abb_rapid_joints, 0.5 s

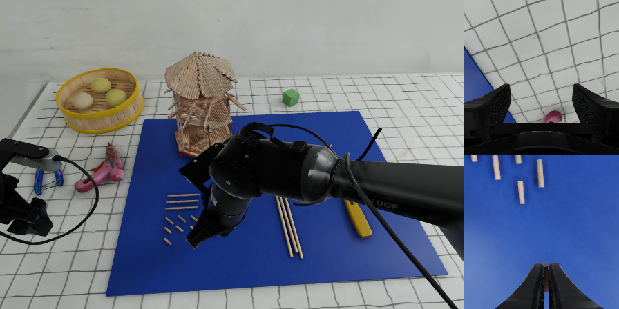R joints 54 119 -92 -3 55 13, 271 77 68, 15 16 -98, 71 -71 -1, 3. L joints 23 87 -58 -8 60 46, 269 396 107, 11 -5 -99, 31 95 -2, 70. Camera 27 60 535, 66 -2 -75, -3 -100 0
T_ROB_R: MoveAbsJ [53.8,118.9,-92.4,-3.1,54.6,13.1], vmax, fine, tool0;
T_ROB_R: g_MoveTo 2.7;
T_ROB_L: MoveAbsJ [23.2,87.1,-58.0,-7.8,60.3,46.4], vmax, fine, tool0;
T_ROB_L: g_MoveTo 69.9;

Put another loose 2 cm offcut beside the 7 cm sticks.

T_ROB_R: MoveAbsJ [57.9,130.4,-109.1,-4.0,59.2,14.4], vmax, fine, tool0;
T_ROB_R: g_MoveTo 0.0;
T_ROB_L: g_MoveTo 69.6;
